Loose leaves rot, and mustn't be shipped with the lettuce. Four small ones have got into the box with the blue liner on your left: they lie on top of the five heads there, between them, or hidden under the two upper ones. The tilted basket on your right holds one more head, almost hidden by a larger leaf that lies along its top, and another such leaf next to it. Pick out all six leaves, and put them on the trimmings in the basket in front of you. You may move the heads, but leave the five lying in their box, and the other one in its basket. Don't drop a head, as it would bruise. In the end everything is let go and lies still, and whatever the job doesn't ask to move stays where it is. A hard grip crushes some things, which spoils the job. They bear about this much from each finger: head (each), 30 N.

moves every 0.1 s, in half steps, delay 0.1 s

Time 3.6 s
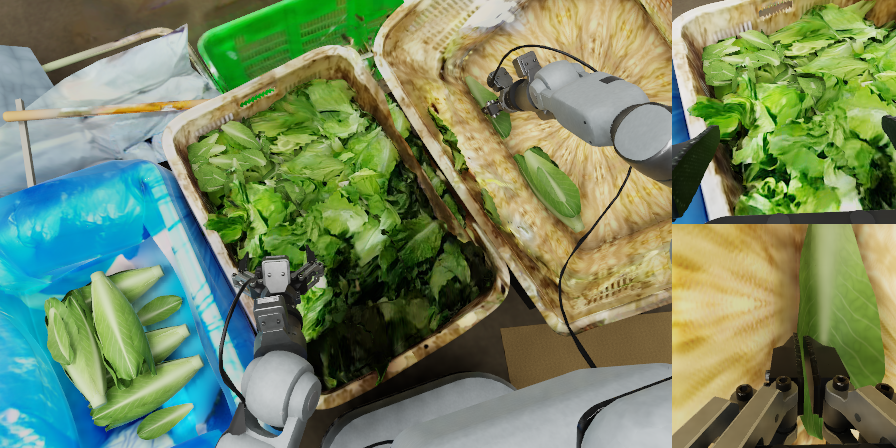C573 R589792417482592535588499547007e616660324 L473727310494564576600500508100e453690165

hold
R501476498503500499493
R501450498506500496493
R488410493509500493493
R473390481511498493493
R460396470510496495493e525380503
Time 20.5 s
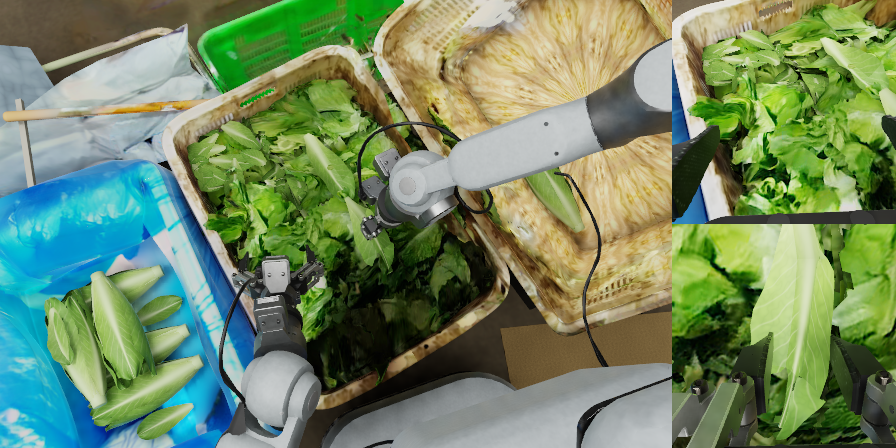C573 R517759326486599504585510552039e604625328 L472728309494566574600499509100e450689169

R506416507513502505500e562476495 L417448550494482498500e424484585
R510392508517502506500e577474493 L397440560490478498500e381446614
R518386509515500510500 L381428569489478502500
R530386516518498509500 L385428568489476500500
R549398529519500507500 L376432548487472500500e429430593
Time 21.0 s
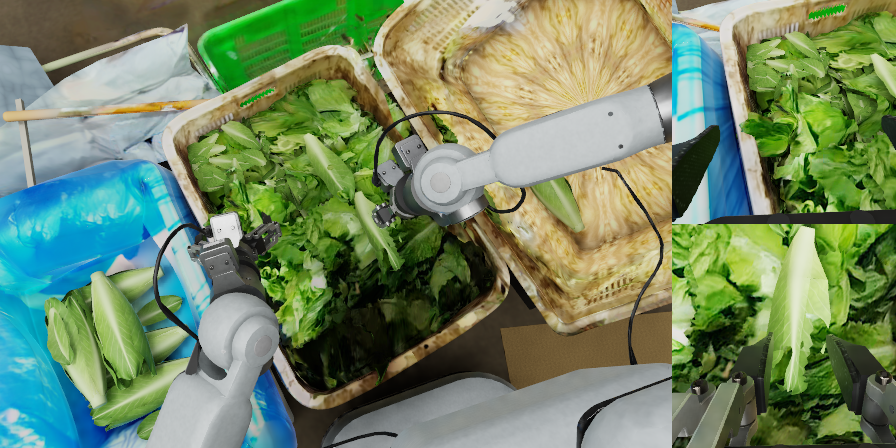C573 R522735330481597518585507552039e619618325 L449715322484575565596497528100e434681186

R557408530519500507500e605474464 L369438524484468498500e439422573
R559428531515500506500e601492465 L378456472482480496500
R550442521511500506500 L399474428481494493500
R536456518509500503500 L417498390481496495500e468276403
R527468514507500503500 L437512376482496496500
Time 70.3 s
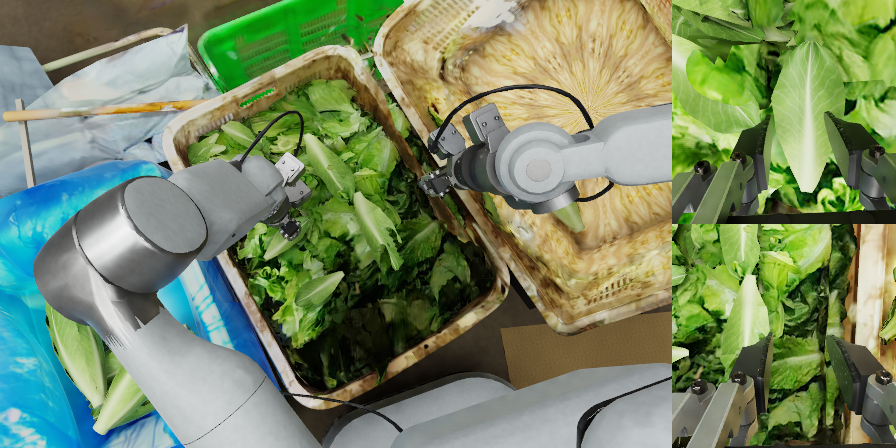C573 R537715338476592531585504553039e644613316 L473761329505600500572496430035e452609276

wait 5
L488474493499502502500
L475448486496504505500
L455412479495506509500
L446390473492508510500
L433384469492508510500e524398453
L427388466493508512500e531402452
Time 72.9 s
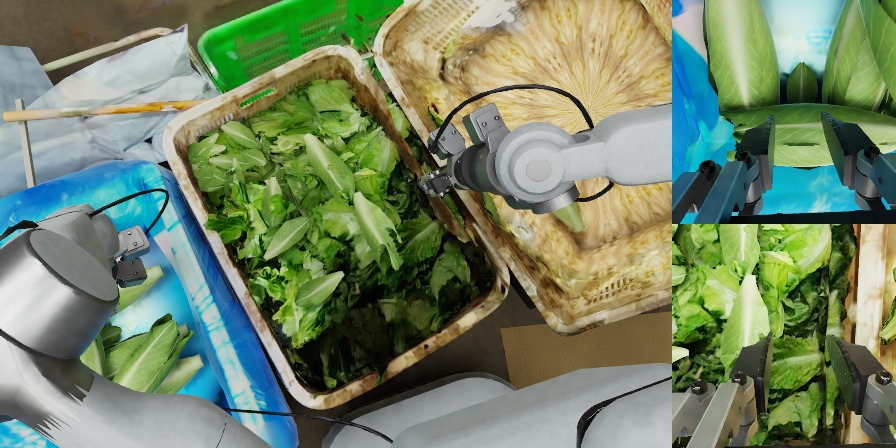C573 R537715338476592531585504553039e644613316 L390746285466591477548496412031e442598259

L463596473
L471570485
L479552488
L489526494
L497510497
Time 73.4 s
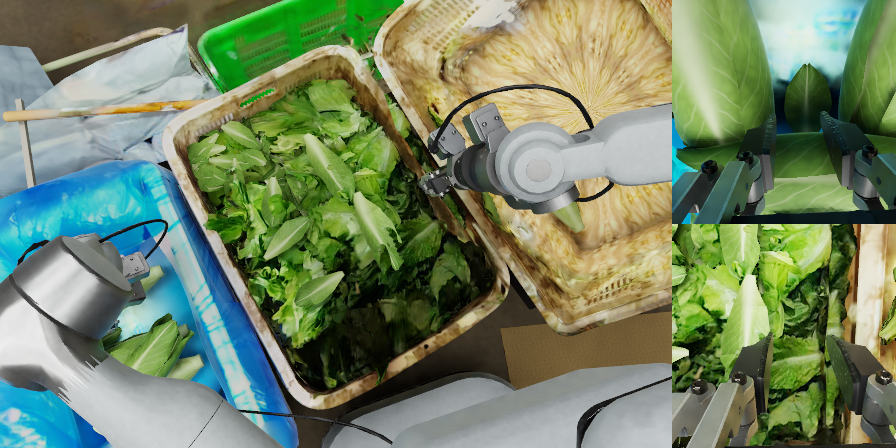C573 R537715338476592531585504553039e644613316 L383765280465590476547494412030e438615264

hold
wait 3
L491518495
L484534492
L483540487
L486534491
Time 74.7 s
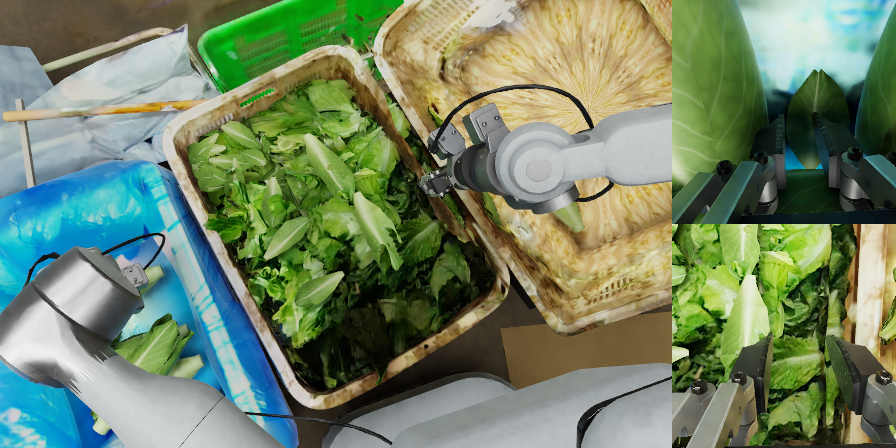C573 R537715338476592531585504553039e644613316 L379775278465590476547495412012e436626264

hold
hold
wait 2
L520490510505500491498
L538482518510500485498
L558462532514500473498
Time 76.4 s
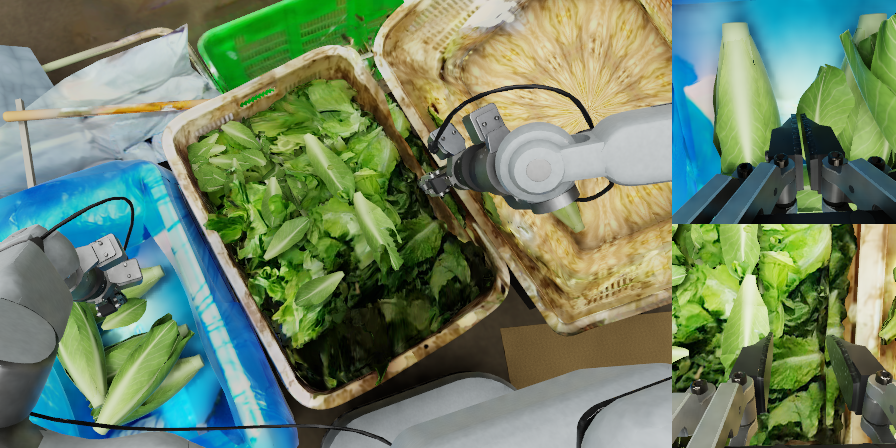C573 R537715338476592531585504553039e644613316 L399748289494600492546495411003e432600246

hold
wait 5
L510474502
L519448505
L534412513500498500498
L546390513
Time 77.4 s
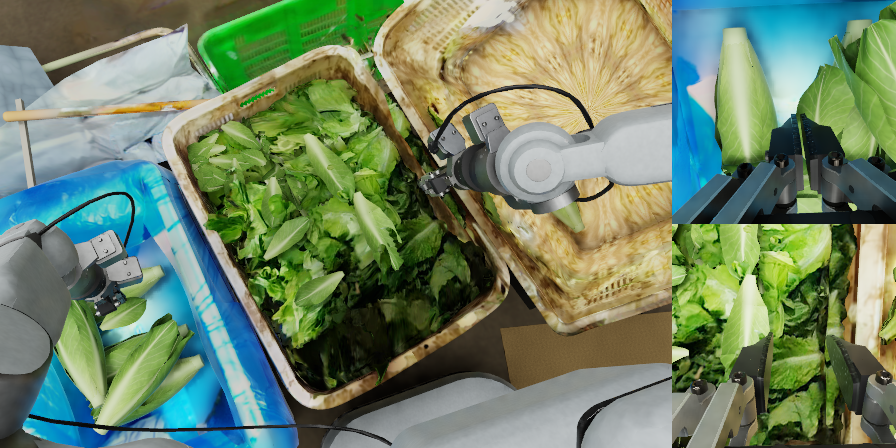C573 R537715338476592531585504553039e644613316 L402738289494599490547494412003e436593244

L566390523501498503498
L583400524
L607428527499500502498
L619448536
L631476538499502502498e532474512
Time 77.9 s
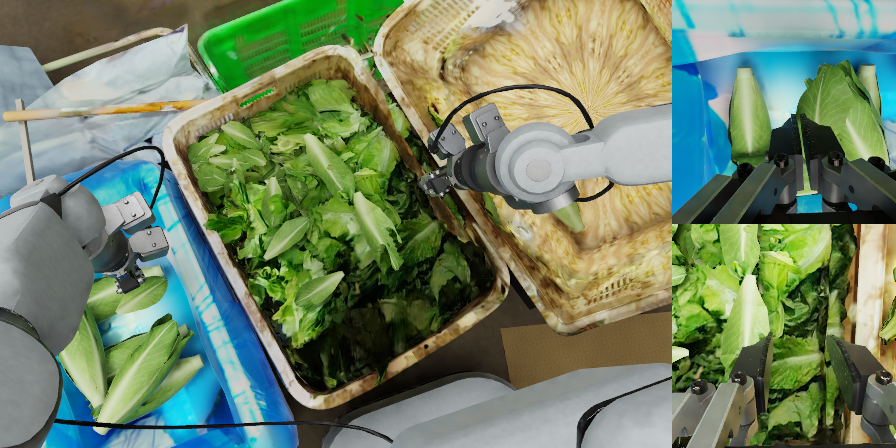C573 R537715338476592531585504553039e644613316 L421717294492599490549495413003e446577240

L631492538e526488522
L637510538498500499498
L631520538
L622544535497502501498
L614564532497502503498
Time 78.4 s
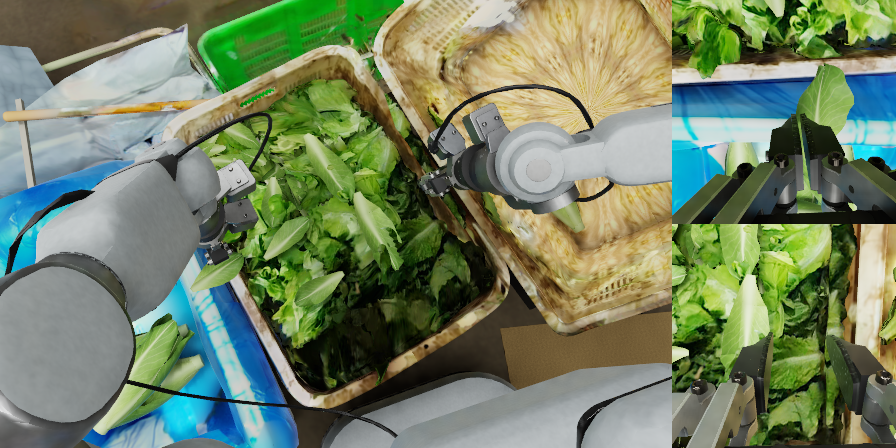C573 R537715338476592531585504553039e644613316 L455719306489599489551496414003e455576252

L600590522e543548601
L586604521497500501498e543562603
L564614517
L558620515
L551610513497498501498
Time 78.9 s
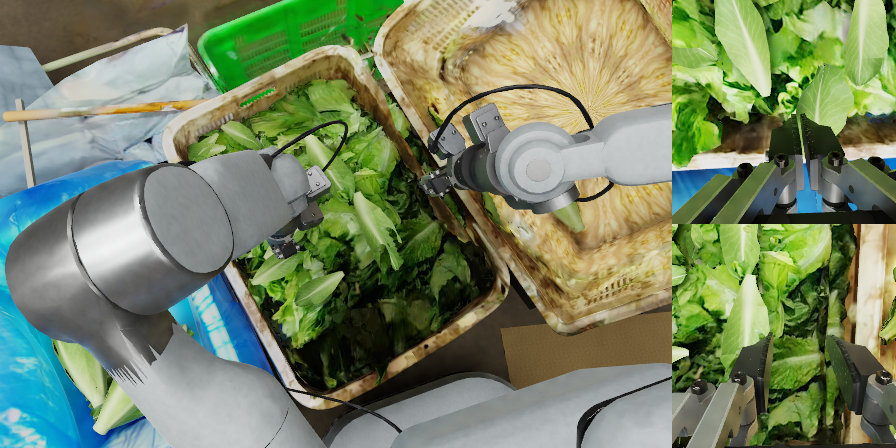C573 R537715338476592531585504553039e644613316 L473741311487598488551496414003e463589271

L545596510
L534568513
L524550509
L512526507500498500533
L506510502500500500533
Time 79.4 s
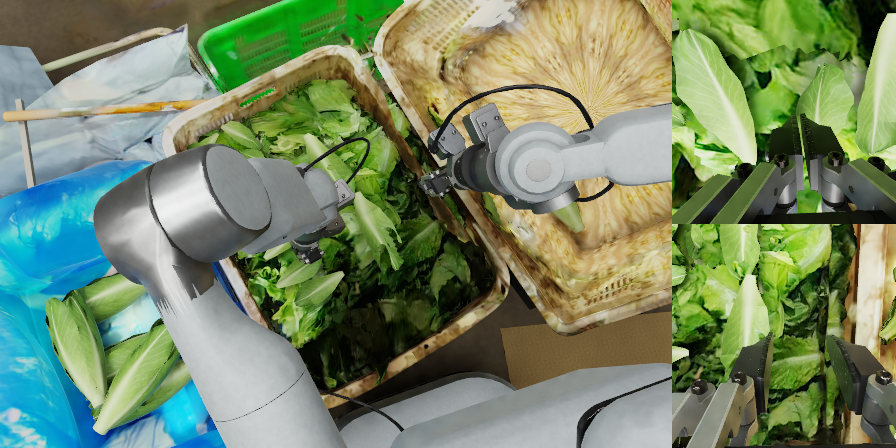C573 R537715338476592531585504553039e644613316 L481759313486598486552495415006e466605283

L500502504500500500526
L503502503500500500508
hold
hold
hold
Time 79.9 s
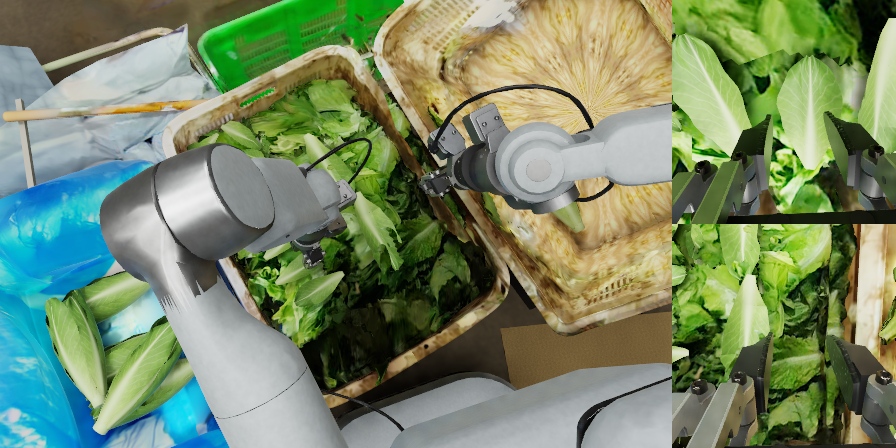C573 R537715338476592531585504553039e644613316 L482760313486598486552495415034e465603281

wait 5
L498476499505500493500
L494454498509500488500
L489420496512500479500
L488402491516500474500
L486406493515498476500
L491418490512498479500
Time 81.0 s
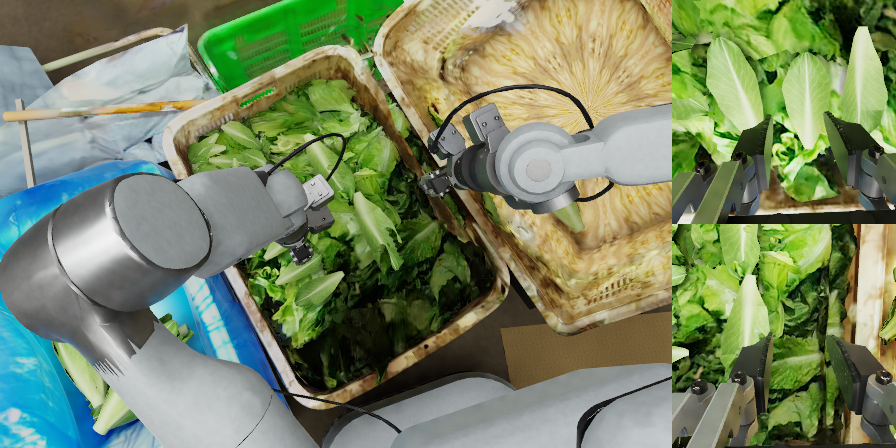C573 R537715338476592531585504553039e644613316 L480744313502600496551496414034e456593270

L492438493510500485500
L493454495508500490500
L498478495504500495500
L501492496
L501498496
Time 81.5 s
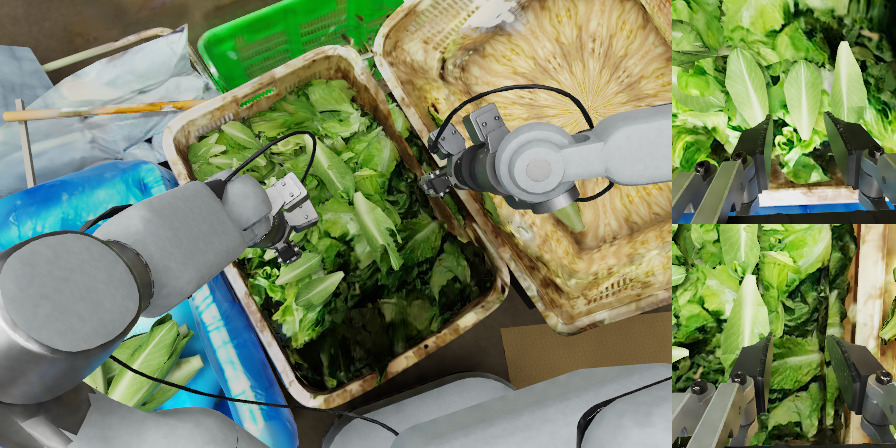C573 R537715338476592531585504553039e644613316 L479733312512599503551497414034e448586256

hold
hold
hold
hold
hold
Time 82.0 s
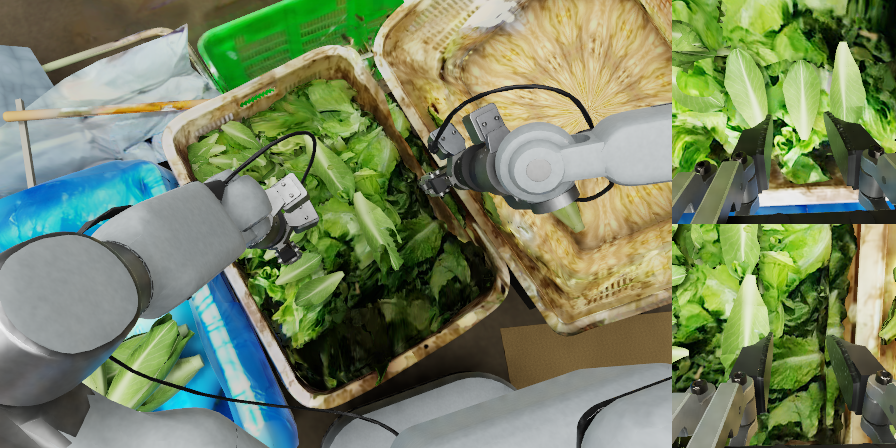C573 R537715338476592531585504553039e644613316 L479733312512599503551497414034e448586256

hold
hold
hold
hold
hold
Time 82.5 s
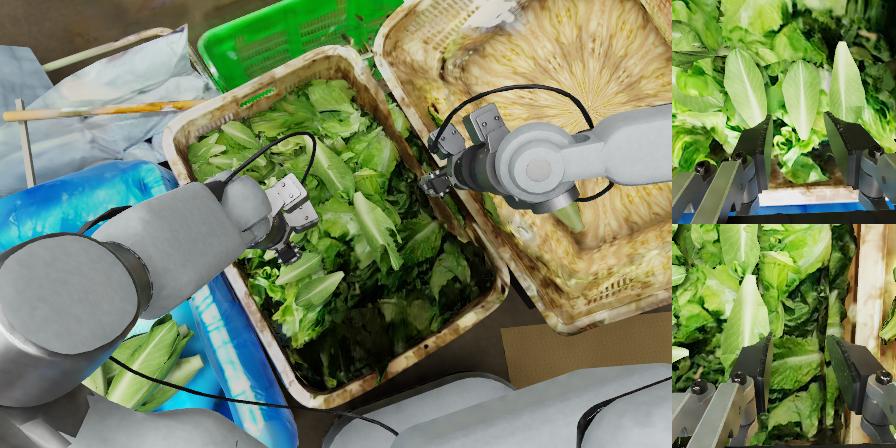C573 R537715338476592531585504553039e644613316 L479733312512599503551496414034e448585256

hold
hold
hold
hold
hold
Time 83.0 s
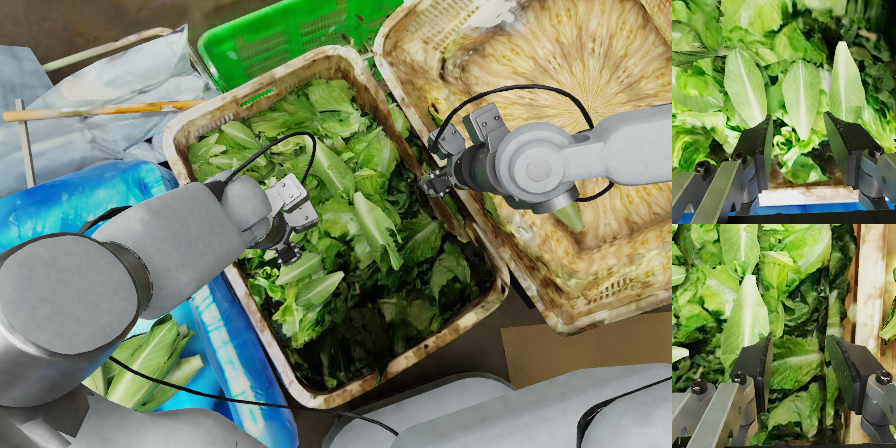C573 R537715338476592531585504553039e644613316 L479733312512599503551496414034e448585256

done
